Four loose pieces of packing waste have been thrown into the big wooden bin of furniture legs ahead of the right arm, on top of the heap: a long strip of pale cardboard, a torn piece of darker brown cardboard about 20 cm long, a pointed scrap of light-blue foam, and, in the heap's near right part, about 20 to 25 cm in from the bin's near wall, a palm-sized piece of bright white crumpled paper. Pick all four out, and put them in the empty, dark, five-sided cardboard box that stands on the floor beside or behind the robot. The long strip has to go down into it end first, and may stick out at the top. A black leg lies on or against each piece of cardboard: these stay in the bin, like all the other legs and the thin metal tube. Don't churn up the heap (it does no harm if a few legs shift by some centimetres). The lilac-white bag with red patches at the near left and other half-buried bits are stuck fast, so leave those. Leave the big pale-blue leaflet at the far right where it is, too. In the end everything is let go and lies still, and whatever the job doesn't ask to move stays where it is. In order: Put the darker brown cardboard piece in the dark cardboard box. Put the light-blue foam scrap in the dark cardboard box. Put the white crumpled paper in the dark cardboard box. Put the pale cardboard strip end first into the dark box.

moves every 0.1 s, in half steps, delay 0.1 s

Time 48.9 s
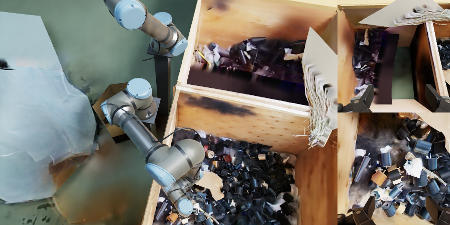C563 R525919295506600504600495497088 L590723528546588489476500403087

hold
R509508498503490497460
R517516499506478493460
R530530496510458488460
R534538497512448487470
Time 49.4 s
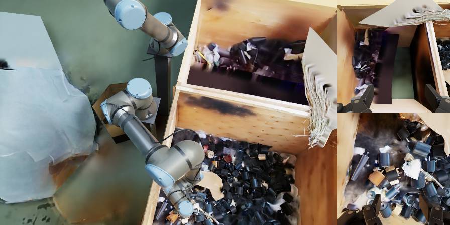C563 R527921294508599507600492506063 L590723528546588489476500403087

R536544498514440481484
R533544501514440479495
R529546502513438477500
R526546503511438474500
